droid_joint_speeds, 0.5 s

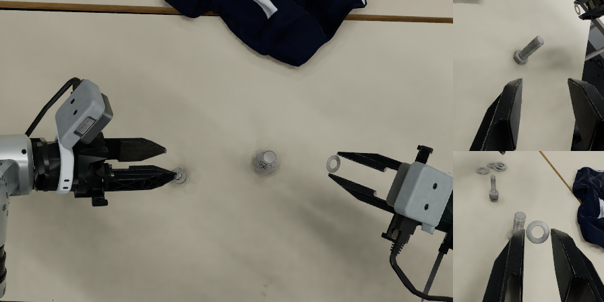R joints -21 -60 7 -11 41 11 51, 292 -117 124, 41 85 -32, 91 -39 14, 18. L joints -58 46 -14 17 -35 63 -75, 305 83 115, 5 -91 -40, -70 -32 64, 35. Camera 241 10 683, 13 0 -99, -3 -100 0

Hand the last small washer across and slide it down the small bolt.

[-0.15, 0.47, 0.13, 0.12, -0.15, -0.45, -0.01, 1.00, -0.09, -0.28, 0.14, 0.53, -0.18, 0.05, -0.12, 0.56]
